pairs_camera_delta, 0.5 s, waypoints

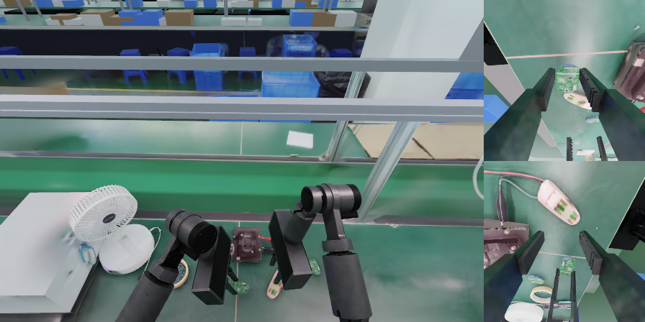R 90 303 630, -13 75 65, 13 66 -74, 41. L -22 346 641, 34 73 59, 8 -65 76, 28. Base. Camera 742, 0 -76 -65

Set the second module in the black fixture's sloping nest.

R: position x=-50 y=+14 z=+1 rotation rx=-0.6 ry=+4.9 rz=+5.4 grip=+1 | L: position x=+19 y=-11 z=+5 rotation rx=+0.7 ry=-6.9 rz=-2.6 grip=-11 | base forward=+0 left=+0 turn_left=+0.0
